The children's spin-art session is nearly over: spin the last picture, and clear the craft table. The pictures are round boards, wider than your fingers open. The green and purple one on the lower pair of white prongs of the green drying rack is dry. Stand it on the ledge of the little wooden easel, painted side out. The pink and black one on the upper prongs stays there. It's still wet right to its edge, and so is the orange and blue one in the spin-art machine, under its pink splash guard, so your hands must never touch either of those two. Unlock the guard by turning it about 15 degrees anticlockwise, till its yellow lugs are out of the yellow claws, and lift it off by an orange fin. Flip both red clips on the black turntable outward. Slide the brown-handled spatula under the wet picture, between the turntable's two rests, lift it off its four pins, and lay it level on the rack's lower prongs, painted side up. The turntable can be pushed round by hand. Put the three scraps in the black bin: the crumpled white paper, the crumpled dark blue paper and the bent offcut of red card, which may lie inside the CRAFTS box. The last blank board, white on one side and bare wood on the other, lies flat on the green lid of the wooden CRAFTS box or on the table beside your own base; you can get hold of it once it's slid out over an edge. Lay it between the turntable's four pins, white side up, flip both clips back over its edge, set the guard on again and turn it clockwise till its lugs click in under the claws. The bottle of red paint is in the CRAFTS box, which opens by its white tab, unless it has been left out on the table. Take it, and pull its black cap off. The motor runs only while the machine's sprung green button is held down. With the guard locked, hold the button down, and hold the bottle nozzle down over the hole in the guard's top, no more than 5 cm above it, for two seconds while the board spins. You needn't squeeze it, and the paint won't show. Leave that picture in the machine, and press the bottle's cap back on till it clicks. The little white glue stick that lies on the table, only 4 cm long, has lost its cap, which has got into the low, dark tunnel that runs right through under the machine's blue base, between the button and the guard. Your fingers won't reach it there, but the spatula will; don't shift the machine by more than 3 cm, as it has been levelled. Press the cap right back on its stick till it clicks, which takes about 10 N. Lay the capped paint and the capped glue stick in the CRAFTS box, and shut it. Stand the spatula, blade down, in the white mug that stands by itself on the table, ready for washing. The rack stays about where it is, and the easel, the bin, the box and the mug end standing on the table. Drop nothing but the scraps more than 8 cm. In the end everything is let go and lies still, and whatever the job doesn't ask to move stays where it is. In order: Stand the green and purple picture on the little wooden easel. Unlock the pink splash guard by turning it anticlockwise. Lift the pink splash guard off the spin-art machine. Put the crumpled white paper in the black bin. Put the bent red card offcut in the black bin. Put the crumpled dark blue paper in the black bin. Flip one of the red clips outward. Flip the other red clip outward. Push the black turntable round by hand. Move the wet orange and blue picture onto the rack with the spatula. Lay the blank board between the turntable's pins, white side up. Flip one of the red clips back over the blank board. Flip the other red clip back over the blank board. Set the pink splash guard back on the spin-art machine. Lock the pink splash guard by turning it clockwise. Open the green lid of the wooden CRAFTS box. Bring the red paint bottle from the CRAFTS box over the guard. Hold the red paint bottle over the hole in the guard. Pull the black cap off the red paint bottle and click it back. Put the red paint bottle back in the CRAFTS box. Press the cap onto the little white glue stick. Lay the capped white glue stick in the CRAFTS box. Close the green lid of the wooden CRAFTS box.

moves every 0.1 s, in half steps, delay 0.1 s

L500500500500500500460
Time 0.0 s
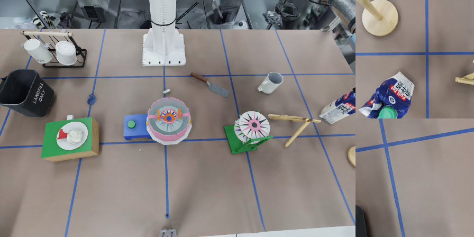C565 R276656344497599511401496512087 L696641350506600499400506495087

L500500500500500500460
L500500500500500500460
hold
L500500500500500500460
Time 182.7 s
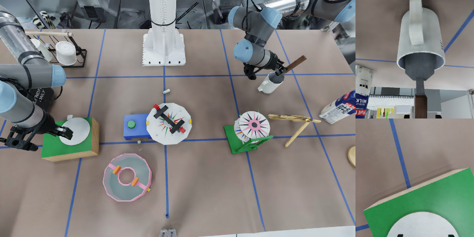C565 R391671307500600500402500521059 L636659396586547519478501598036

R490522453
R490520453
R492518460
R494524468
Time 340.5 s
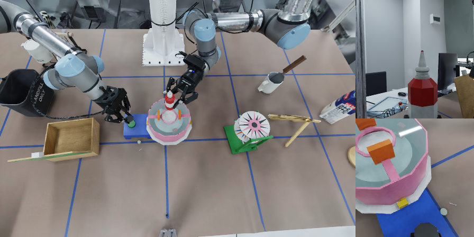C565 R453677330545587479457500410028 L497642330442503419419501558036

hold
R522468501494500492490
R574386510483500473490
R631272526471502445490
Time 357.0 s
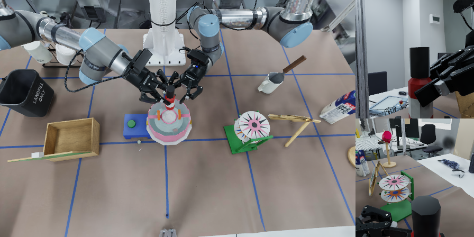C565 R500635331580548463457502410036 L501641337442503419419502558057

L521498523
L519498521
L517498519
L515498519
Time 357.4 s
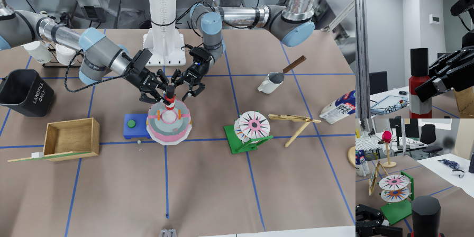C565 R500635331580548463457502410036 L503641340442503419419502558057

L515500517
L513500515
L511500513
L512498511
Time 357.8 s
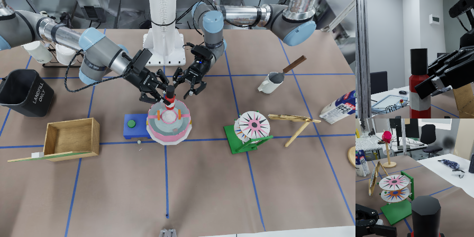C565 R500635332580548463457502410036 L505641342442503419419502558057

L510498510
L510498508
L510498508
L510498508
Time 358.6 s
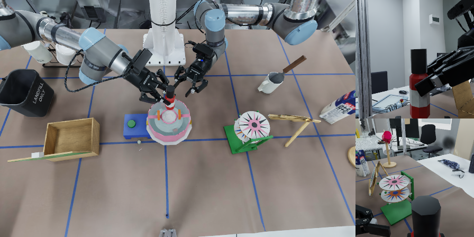C565 R500635332580548463457502410036 L506641344442503419419502558057

L508498506
L508498506
L508498506
L508498506
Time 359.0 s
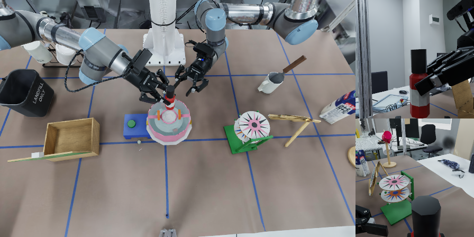C565 R500635332580548463457502410036 L507641345442503419419502558057

L506500504
L506500504
L504500502
L504500500
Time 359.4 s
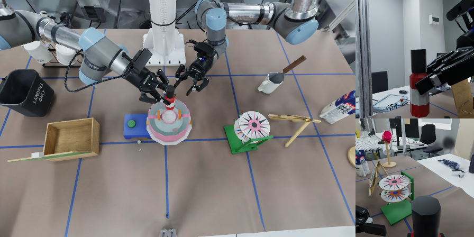C565 R500635332580548463457502410036 L508641346442503419419502558057

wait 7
R498502500
R492506496496498504490
R482512491492498510490
R469522482485496517490
R455530474479494525490
R440538465472492531490
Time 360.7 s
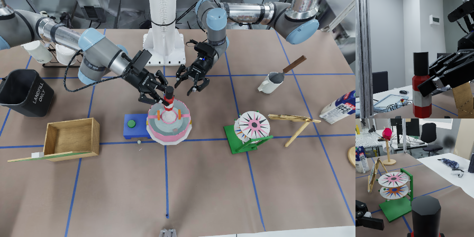C565 R498637331578550463458497409036 L508641346442503418418502558057

R426546458466488536490
R412552454462486544490
R398558449460482550490
R386564446457480556490
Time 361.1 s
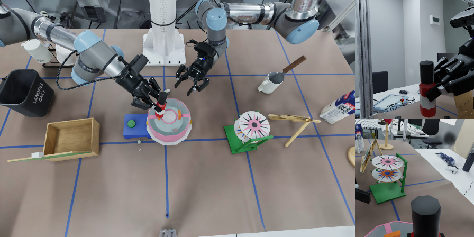C565 R489643326571557459465478409036 L508641346442503418418502558057

R375566444455476560490
R363570443455474566490
R352570445457470570490
R344570446456468574490
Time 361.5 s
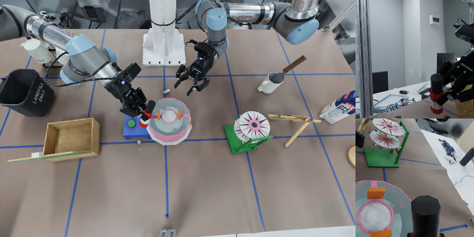C565 R474651319560565454483454413036 L508641346442503418418502558057

R336568450460466576490
R330566452462462578490
R326562458466460578490
R322560461470458579490
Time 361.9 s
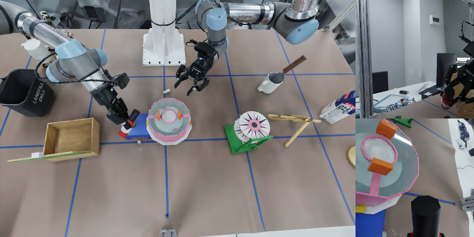C565 R454660314545574450513439421036 L508641346442503418418502558057

R321556467474458579490
R323552471478458577490
R327546478482458575490
R331540482486458573490
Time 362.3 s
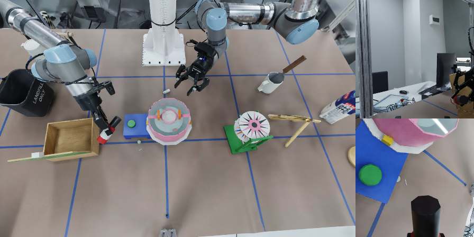C565 R436666310530580448541440432036 L508641346442503418418502558057

R338536486491460570490
R348530491495462564490
R358526493497464558490
R372522498499466552490
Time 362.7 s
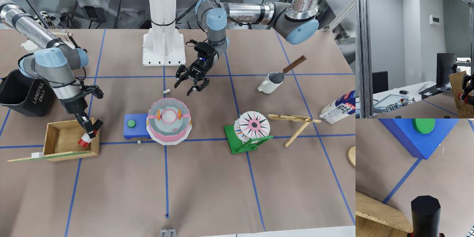C565 R416671308515584448568453444036 L508641346442503418418502558057

R388518499500470546490
R404514501500476538490
R424510500501480530490
R446506501501486522490
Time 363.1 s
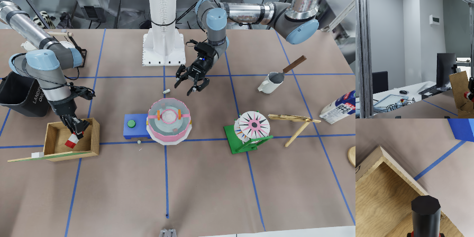C565 R401673309504586449584469454036 L508641346442503418418502558057

R464502500501492514490
R480500499502496508490
R488498497
R494498498
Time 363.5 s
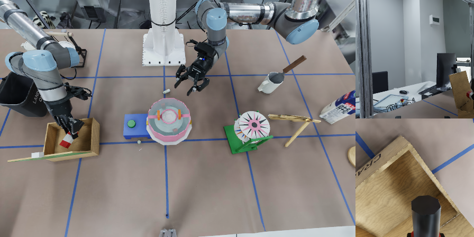C565 R398674309501587450587474457036 L508641346442503418418502558057

R496498498
hold
hold
hold
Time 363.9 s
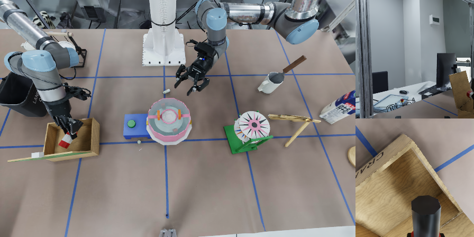C565 R397674308500587450587475457036 L508641346442503418418502558057

hold
R494504500500496504490
R470512497501490516490
R438524495505480528490
R408534494506472540490
R392540493510470547490
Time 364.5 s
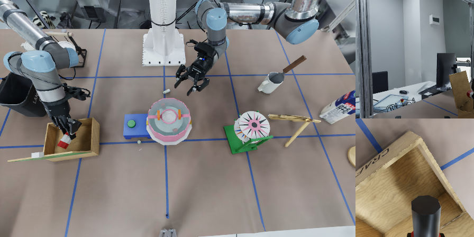C565 R394674308498587451590480461036 L508641346442503418418502558057

R404534495510472543490
R428526497507480530490
R454516498505488518490
R474510499502494510490
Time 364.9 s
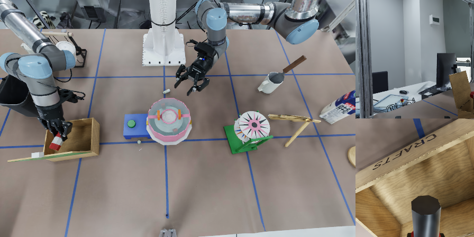C565 R383678307488588453596498472036 L508641346442503418418502558057

R484506499
R490506500
R492504500
R496504502
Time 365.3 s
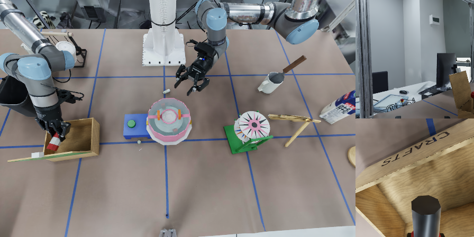C565 R381679307487587453596499473036 L508641346442503418418502558057

hold
hold
hold
hold
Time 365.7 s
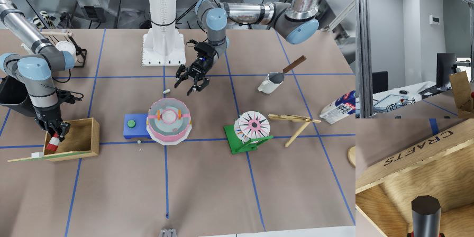C565 R381679307487587453596500473036 L508641346442503418418502558057

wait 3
R502538498502500500490
R504612502504500498490
R506650506506500498490
R504632506
R504594506
R502554504
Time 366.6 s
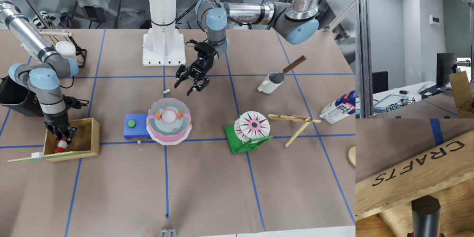C565 R381693308487588455596500473036 L508641346442503418418502558057

R502526502
R500512500
R500504498
hold
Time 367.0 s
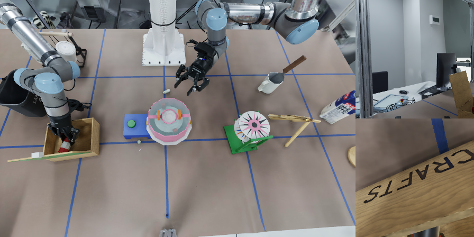C565 R381698308487589456596500473036 L508641346442503418418502558057

hold
hold
hold
R500498500500500500514
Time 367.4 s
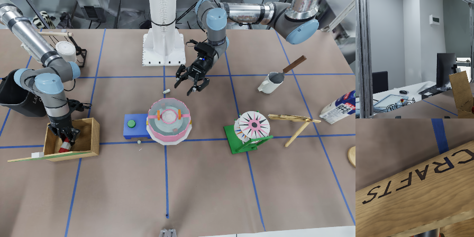C565 R381698308487589456596500473036 L508641346442503418418502558058

R500498500500500500514
R500498500500500500514
R500498500500500500514
R500498500500500500514
